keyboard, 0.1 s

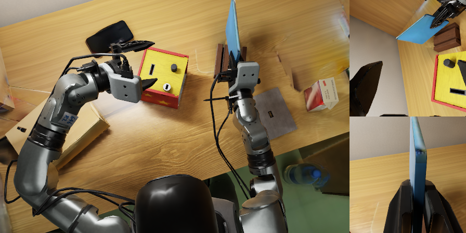R 153 819 319, -10 13 99, 99 7 9, 8. L -51 684 249, 83 36 43, 2 75 -66, 81. Camera 942, 0 98 19, 100 0 0

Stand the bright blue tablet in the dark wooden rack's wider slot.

R> d3 f3 s1 e1 x8
